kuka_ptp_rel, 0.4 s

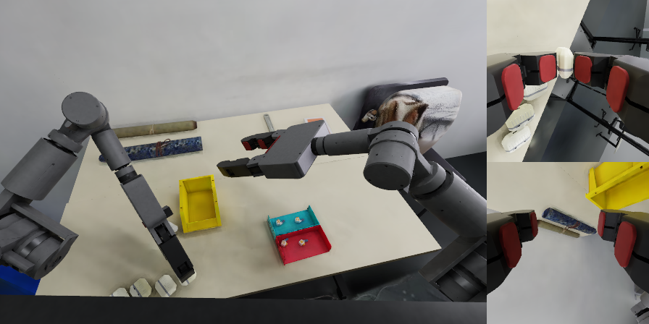R joints 144 -86 38 91 42 -64 6, 656 40 918, 45 68 -57, -84 55 0, 106. L joints -130 -84 123 -81 -75 118 -8, 326 163 811, -54 -44 -72, -55 -46 70, 5. Torso joints 513. Base. Camera 138 0 1455, 67 2 -74, 2 -100 -1

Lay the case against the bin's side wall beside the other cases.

R: PTP_REL {A1 0.00, A2 0.05, A3 0.00, A4 0.08, A5 0.00, A6 0.00, A7 0.06}
L: PTP_REL {A1 2.87, A2 0.35, A3 0.36, A4 1.84, A5 2.48, A6 -2.65, A7 3.86}
L: GRIP(0.0)
SET_base({forward 0.0, left 0.0, turn_left 0.06})
